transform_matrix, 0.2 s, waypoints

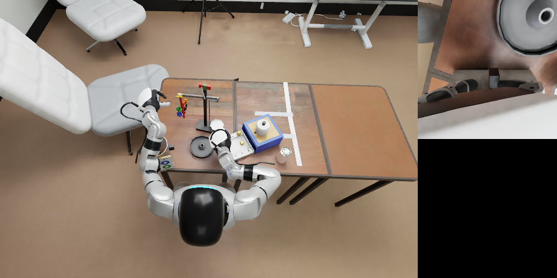R 336 -75 67, 9 -20 -98, 91 42 0, 26, tips -20 115 169, -21 153 173, -20 111 95, -39 113 88, -57 125 83. L 495 195 228, 47 -61 -64, 81 58 5, 23, tips 5 117 169, 5 152 171, 13 112 98, 34 115 95, 53 125 92. Camera -173 -20 1067, 49 1 -87, 4 -100 0
right matrix: -0.412 0.906 0.090 0.336 0.885 0.422 -0.197 -0.075 -0.217 -0.001 -0.976 0.067; gripper: 0.026; thumb: -0.020 0.115 0.169; index: -0.021 0.153 0.173; middle: -0.020 0.111 0.095; ring: -0.039 0.113 0.088; little: -0.057 0.125 0.083
left matrix: -0.336 0.815 0.473 0.495 0.544 0.577 -0.608 0.195 -0.769 0.053 -0.638 0.228; gripper: 0.023; thumb: 0.005 0.117 0.169; index: 0.005 0.152 0.171; middle: 0.013 0.112 0.098; ring: 0.034 0.115 0.095; little: 0.053 0.125 0.092

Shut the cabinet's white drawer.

right matrix: -0.413 0.901 0.134 0.342 0.883 0.432 -0.185 -0.069 -0.225 0.042 -0.974 0.072; gripper: 0.034; thumb: -0.019 0.116 0.169; index: -0.021 0.152 0.173
left matrix: -0.335 0.816 0.472 0.495 0.546 0.576 -0.608 0.195 -0.768 0.054 -0.638 0.227; gripper: 0.026
